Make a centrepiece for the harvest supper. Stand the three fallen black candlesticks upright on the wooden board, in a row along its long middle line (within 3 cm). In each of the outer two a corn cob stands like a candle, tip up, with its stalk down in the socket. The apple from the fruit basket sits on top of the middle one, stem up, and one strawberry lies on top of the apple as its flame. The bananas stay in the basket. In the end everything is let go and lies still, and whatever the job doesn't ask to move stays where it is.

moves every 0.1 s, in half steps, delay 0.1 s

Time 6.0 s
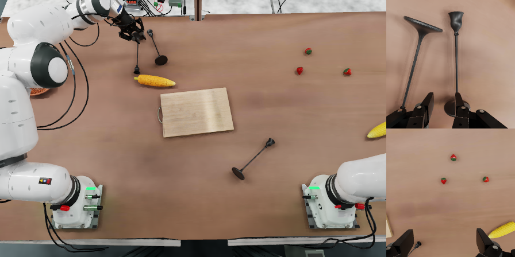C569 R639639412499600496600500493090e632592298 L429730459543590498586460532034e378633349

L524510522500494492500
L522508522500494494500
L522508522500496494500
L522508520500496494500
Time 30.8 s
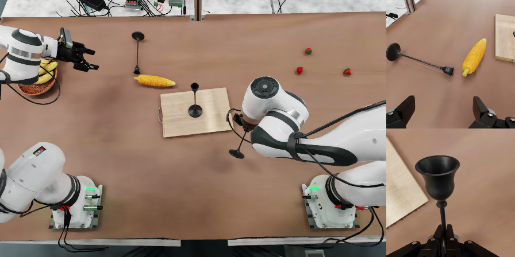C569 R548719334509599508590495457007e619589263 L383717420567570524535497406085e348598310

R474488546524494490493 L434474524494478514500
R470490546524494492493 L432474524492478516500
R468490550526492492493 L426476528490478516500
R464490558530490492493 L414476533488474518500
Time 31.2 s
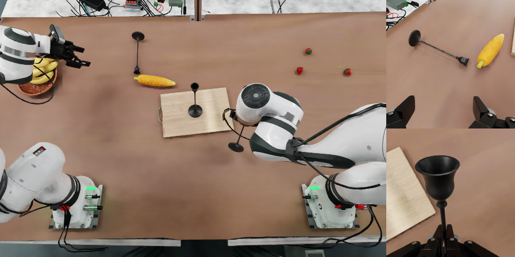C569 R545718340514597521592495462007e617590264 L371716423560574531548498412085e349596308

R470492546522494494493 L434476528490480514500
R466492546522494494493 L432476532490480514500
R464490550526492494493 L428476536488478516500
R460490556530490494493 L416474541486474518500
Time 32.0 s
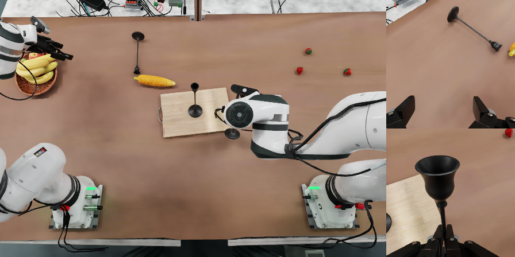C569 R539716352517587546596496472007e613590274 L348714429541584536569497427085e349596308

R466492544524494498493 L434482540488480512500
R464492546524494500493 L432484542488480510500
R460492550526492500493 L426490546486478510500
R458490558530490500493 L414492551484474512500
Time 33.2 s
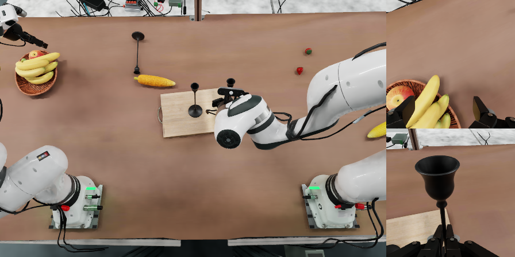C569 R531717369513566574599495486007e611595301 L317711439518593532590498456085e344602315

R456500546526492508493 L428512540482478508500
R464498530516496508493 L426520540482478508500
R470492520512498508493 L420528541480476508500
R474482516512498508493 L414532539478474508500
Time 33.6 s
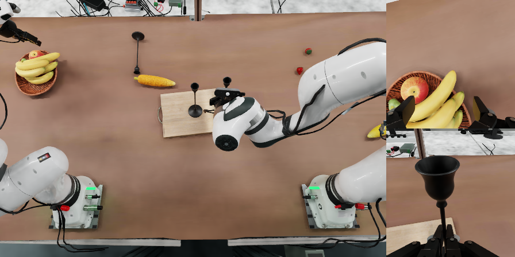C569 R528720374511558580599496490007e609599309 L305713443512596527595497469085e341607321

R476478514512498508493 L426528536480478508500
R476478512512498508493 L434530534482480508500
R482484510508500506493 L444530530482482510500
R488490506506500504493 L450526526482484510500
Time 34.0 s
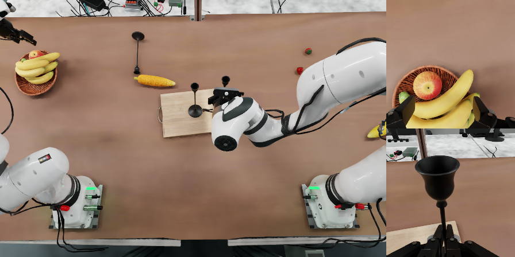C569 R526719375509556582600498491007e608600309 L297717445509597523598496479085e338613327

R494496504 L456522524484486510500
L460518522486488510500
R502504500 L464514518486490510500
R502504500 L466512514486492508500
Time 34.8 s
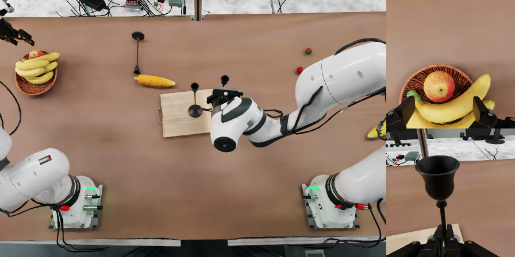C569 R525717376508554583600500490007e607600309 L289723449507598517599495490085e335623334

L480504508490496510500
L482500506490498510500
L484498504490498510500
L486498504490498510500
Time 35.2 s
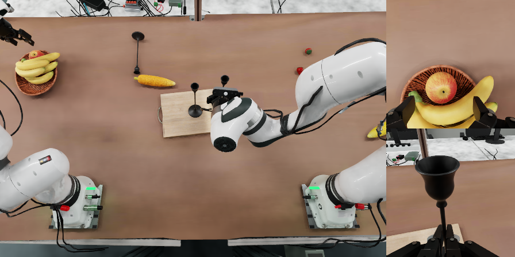C569 R524717376508554583600500490007e607600309 L288724450507598516599495492085e334625335

L486498502490498510500
L488498506492498508500
L492496508496498506500
L492496508
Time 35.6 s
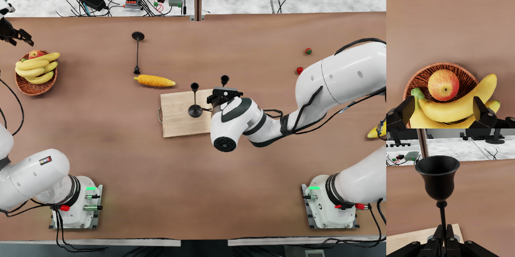C569 R524717376508554583600500490007e607600309 L287724450503599512600497492085e335626337

L494498504
L496498498
L498498496
L500498496
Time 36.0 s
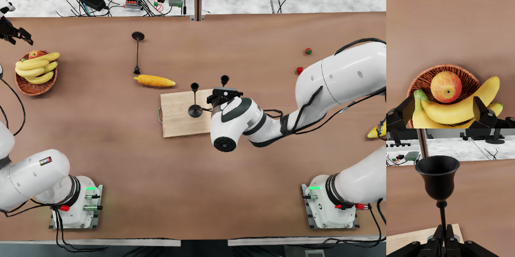C569 R524717376508554583600500490007e607600309 L286724451502599512600499493085e335627338

L502498496
L502498498
L502498498
L502498498
L502498496
L502498498
L502498498
L504498498
L504498498
L504498498
R498510498 L504528496494502500500
R496518494498500500493 L502558496486502502500
R494522494 L500574498482502502500
R494530494496500498493 L498594506484502504500
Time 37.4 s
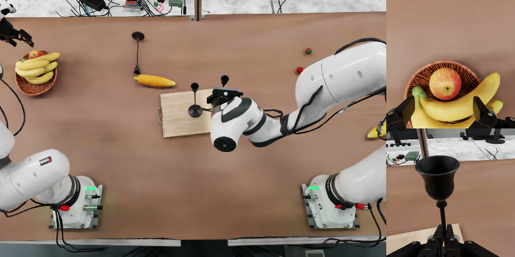C569 R524718376508555583600500491007e607600310 L286727448503600508600498492085e335629338

R494534494 L494604516486500506500
R494528496 L492586518490500506500
R492528498 L490576518494500506500
R492526498 L490566518496500506500
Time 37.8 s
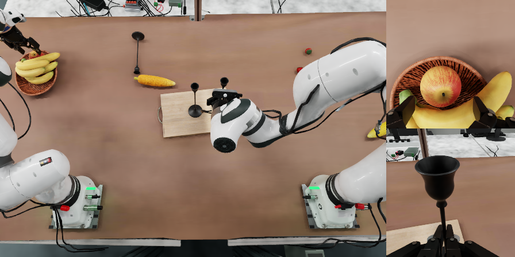C569 R525721375508556582600498491007e607602312 L287740448503600501600497492085e334637342

R494524500 L488558514498500506500
R494524498498502500493 L488554514498498506500
R494518498 L488540516500498508500
R494514500 L488526518502500508500
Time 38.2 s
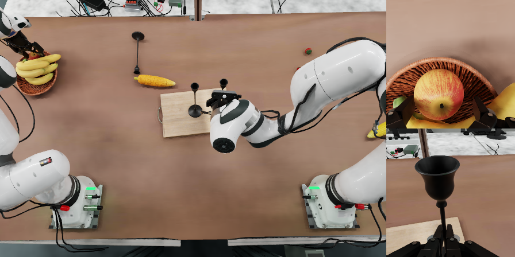C569 R524724375509557582600498491007e606603314 L287747447504600499600496492085e333642344

R494510500 L488516518502500508500
R496508498 L488510518502500508500
R496508498 L488508518502500508500
R496508498 L490510518502500508500
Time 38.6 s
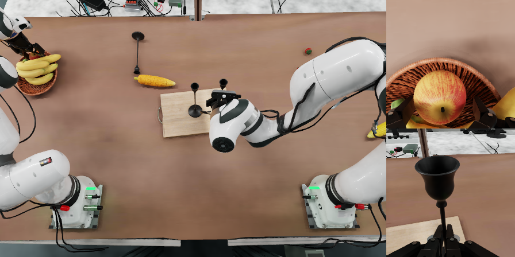C569 R524724376509557582600498491007e606604315 L287749447504600499600496492085e333643345

R496508498500500500540 L492510516502500506460
R498508498500500502540 L496510512502500504460
R500508498500500502540 L496508506500500502460
R500506498500500502532 L498506502500500500460
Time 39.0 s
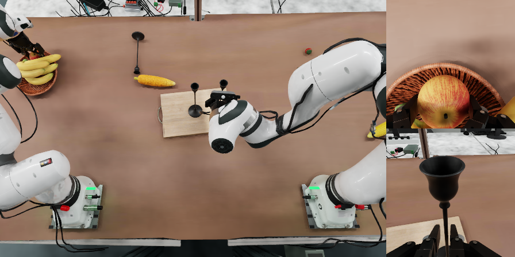C569 R524724375509556582600498491024e605604315 L286749449501600500600499492071e334645346

R500504500500500500519 L498506500500500500460
R500500500500500500507 L500506500500500500460
L500506500
L500506500
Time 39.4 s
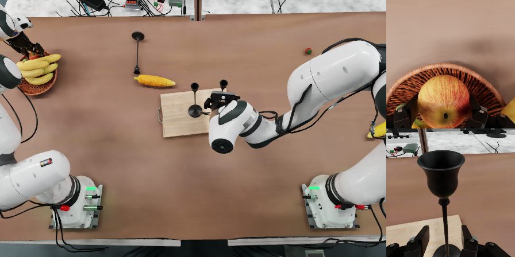C569 R524725375509557582600498491050e605604315 L286749450500600500600500492071e334645346

L500506500
L500506500
L500506500
L500506500
L500506500
R500492480 L500476506
R498488462 L500448510
R498484448 L504420514
R506480438498502500500 L510398512
R516480434496504500500 L516384508496500496490
R524480450 L516402500496500496490
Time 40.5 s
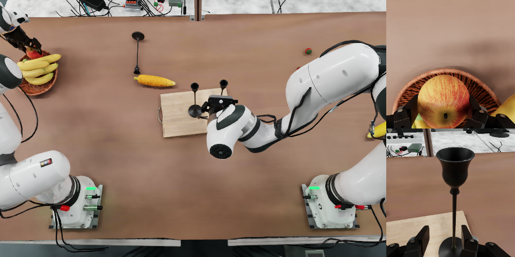C569 R520724369507557582600499492050e604604314 L285742453499600502600501492070e334645346

R540476460496504498510 L528402492494500494490
R554476466492504498510 L540404484494500494490
R564474466490502498510 L550398480494500494490
R558476474492502498500 L548412480496500494490
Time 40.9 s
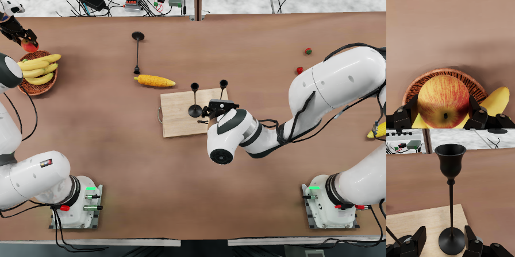C569 R521723364507560580600500491060e605601310 L287730455499600501600501492070e336643346

R566478488492500496500 L562416472496500492490
R572482498490500496500 L574422460494500492490
R576486506488500496500 L590424449494500490490
R568486506490500494500 L580436449494500492490
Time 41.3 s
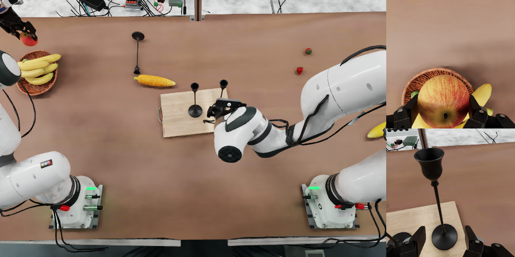C569 R527721362507564577600501491060e609596303 L293721456500600501600500492070e339637345

R568486510492498494500 L588440441494500492490
R566488510492498496500 L594446435494500492490
R568490514490498496500 L604450431494502490490
R560490512492500496500 L588458439496502492490
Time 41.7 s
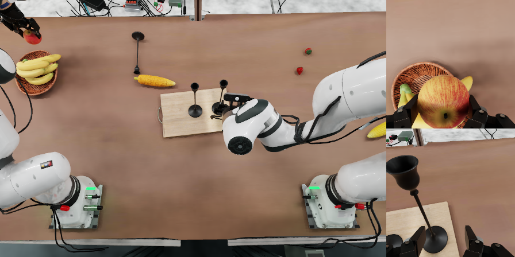C569 R533721365506567574600501491060e612593296 L301715453501600499600499493070e342629342

R562490516492500496500 L592460439498502492490
R560490518490500496500 L594462437498500492490
R564492520488500496500 L604464433498500492490
R556492518490500496500 L590468437498500492490
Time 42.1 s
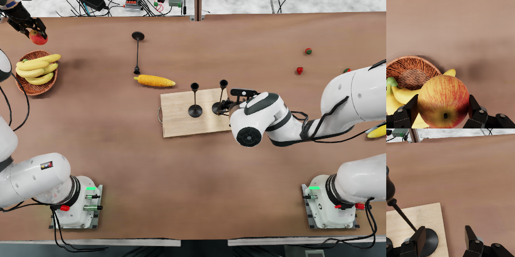C569 R540721368506570571600500491060e614591290 L313711448502600497600498492070e346620337

R556490520492500498500 L594466435500500492490
R556492518490500498500 L598464433500500492490
R560492522488500498500 L606464431500500490490
R554492518490500498500 L592466437500500490490
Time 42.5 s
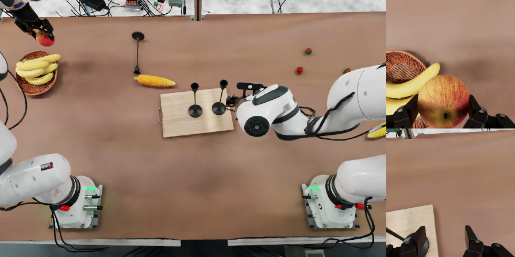C569 R546721372506574567600500491060e615591287 L324709444502600496600497492070e350613333

R554490520492500500500 L596466435500500490490
R554492518490500500500 L600466433500498490490
R558492520490500500500 L608466431500498490490
R550492516492500500500 L594470437500498490490
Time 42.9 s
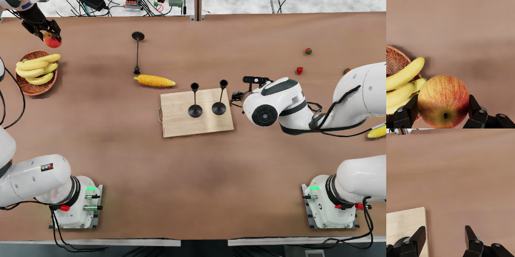C569 R551721376506577564600499491060e616590286 L335707439503600495600497492070e354608328

R552490518492500500500 L596468435500498490490
R552492518490500500500 L598468433500498490490
R556490520488500500500 L604468429500500490490
R548490516492500500500 L590470435500500490490
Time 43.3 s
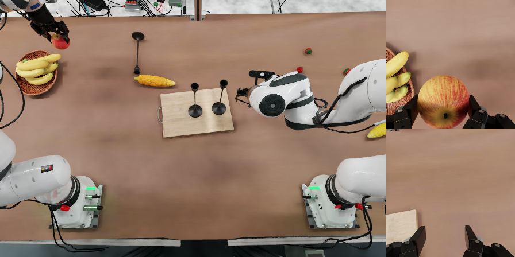C569 R557722379506580560600499491060e617590286 L346704435504600495600496492070e358604324

R548490518492500500500 L592470433500500490490
R550490518492498502500 L594468431500498490490
R554490520490498502500 L602468429500498490490
R548490516492498502500 L588472435500498492490
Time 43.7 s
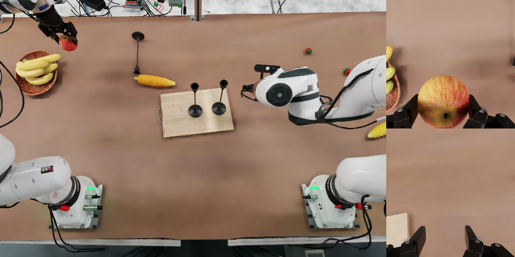C569 R562722383506582557600498491060e618590287 L356702431505600494600494492070e361601320

R548490518492500502500 L590470433500498492490
R548490518490500502500 L594470431500498490490
R552490520490500502500 L600470427500498490490
R544490516492498502500 L584474433500500492490
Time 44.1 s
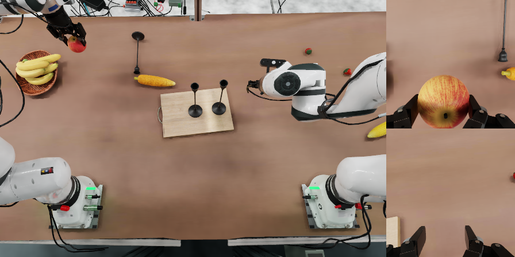C569 R569722387506585552600498491060e620590288 L368699426506600493599493492070e364597315

R544492516492498504500 L586472431500500492490
R544494518490498504500 L590472429500498492490
R550494522490498504500 L598470427498498490490
R542494518492498504500 L582474433498498492490
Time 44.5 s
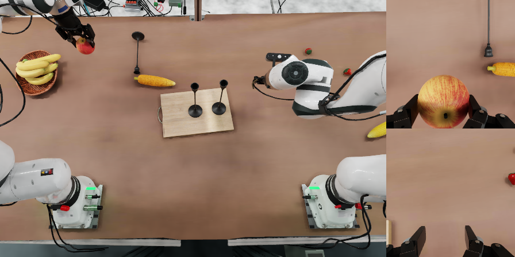C569 R574722390506587548600498491060e621590289 L378697422507600493599492492070e367596312

R540496518492498504500 L582474431498500492490
R540498520490498504500 L584474427498500492490
R544500524490498504500 L594472423498498490490
R536500520492498504500 L578474427498498492490
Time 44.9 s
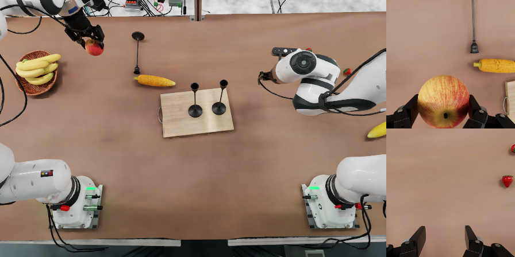C569 R581721394507590544600497491060e622590289 L391695417509599493599491492070e370594308

R536502522492498506500 L580472425498498492490
R534502526490498506500 L582472425496500492490
R540502532488498506500 L589472421496500492490
R532502528492498506500 L574476428496500494490
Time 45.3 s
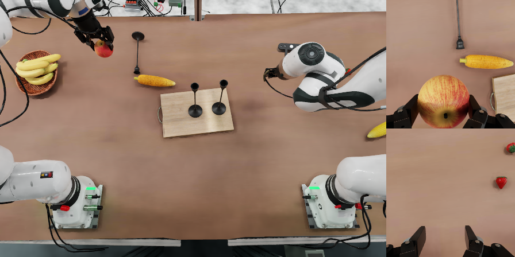C569 R586721396506591540600497491060e623590290 L401693414510599493599490492070e372593305

R532502532490500504500 L576476424496498494490
R534502534490500504500 L577474421494498492490
R540502538488500504500 L585472417494498492490
R534502534490498504500 L568476424494500494490
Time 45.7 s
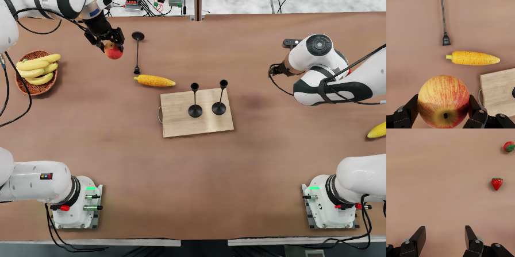C569 R592721400505593535600498491060e624590292 L414690409511599493599488493070e374592302

R536504536490498504500 L569474422494500494490
R538504536490500504500 L573474420494500494490
R544504538488500504500 L581472417494500494490
R536504534490500504500 L566476424494500494490
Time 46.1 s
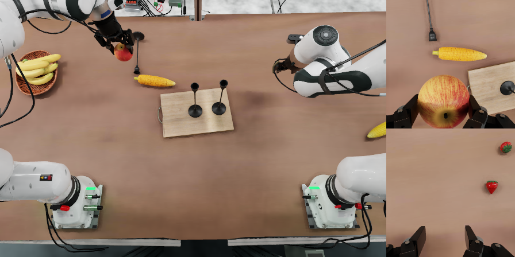C569 R597722403505595531600498491060e625591295 L425688404513599493599487492070e376591300

R536504536490500504500 L568476424494500494490
R538506536490498504500 L569474422492498494490
R542508538488498504500 L577472419492498494490
R534506534490498504500 L564474428492500496490
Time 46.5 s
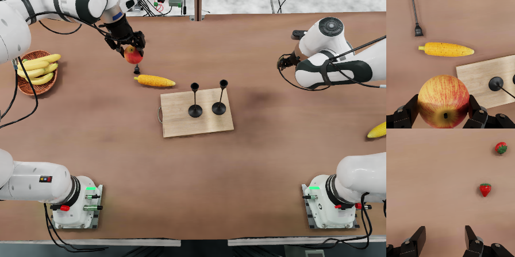C569 R603723407505596526600497491060e627592299 L436686399514599492599486493070e377591299

R536508536490500506500 L568472428494500496490
R536510536490500506500 L572470428492500494490
R540510538488500506500 L580468425492500494490
R534508534490500506500 L564472432492500494490
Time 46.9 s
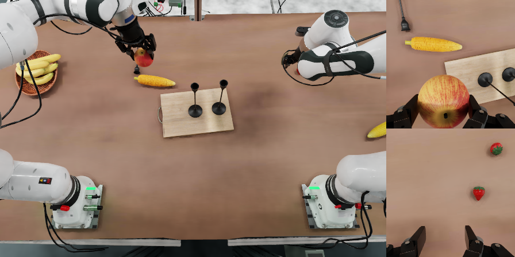C569 R608724410505597522600497491060e629593302 L446684395514599492599485493070e379591298

R534510536490498506500 L568474434492500496490
R534512536490498506500 L572474434492500496490
R538514538488498506500 L582474429492502494490
R530512532490500508500 L568480438490502496490
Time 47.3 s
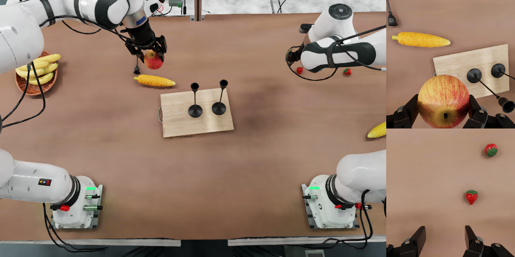C569 R614726414505598517600497492060e632595307 L458681389516598492598484493070e381591297

R530514534490500508500 L572484438490502496490
R532518536490500508500 L574488440490502496490
R536520536490498508500 L584488437490502494490
R528516532492498508500 L568490444490502496490
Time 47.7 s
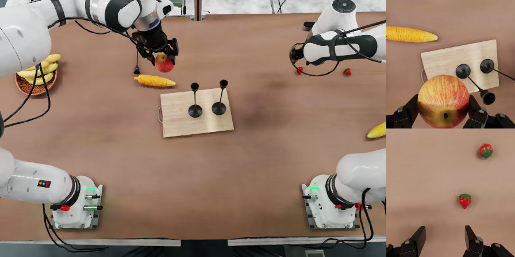C569 R619728418504599512600497491060e634597312 L469679384517598492598482493070e382591298

R528520534490498508500 L572494444490502496490
R528522532490500508500 L574496446492502496490
R530522534490500508500 L576498446492502498490
R526520532492498508500 L568500450494502498490
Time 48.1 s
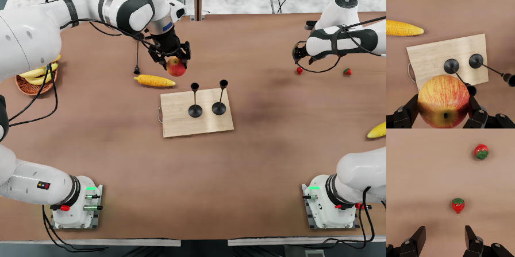C569 R624731420504600508600497491060e636600317 L478678379519598490598480494070e384592300

R524520530492498506500 L558504458
R520518526492498506500 L546506468
R516514522494498506500 L536506474
R514510522494498506500 L528506476
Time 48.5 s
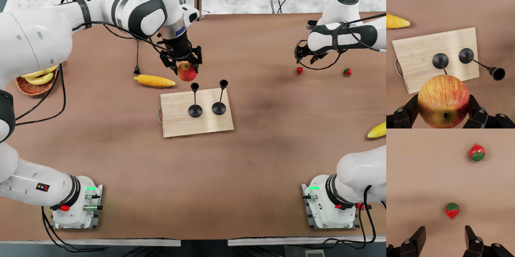C569 R628735424503600504600497491060e639604322 L489679374521597487598479494070e387594303

R514508518496498506500 L524504476
R512506518496498506500 L520504478
R512506516498498506500 L518502478
R512504516498498506500 L516502478
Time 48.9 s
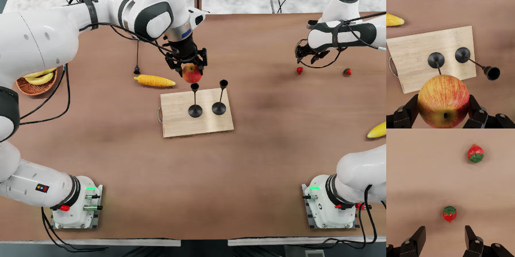C569 R629736425503600501600497491060e640606325 L493680373521597487597478495070e389595305

R512504514498498506500 L516502478500502500490
R510502512498498506500 L512500478
R506500512498498506500 L506500480
R504500510 L502498482
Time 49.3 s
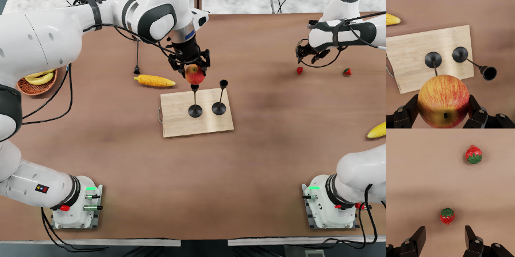C569 R630737426503600501600498491060e640607326 L495681372521597487597478495070e389596306

R502498508 L500496482
R502498508 L500496482
R502496508 L500496482
R502496506 L498496482
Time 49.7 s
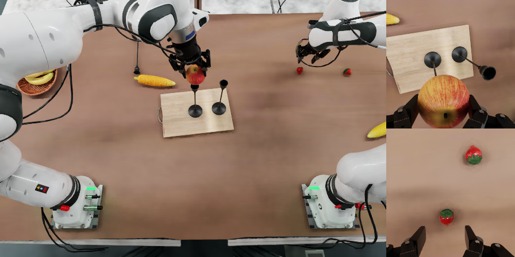C569 R631738426502600500600498492060e641607326 L496681371521597486597478495070e390596306

R500498504 L494498486
L490498492
R496502500 L488498494
R496500500 L488500496
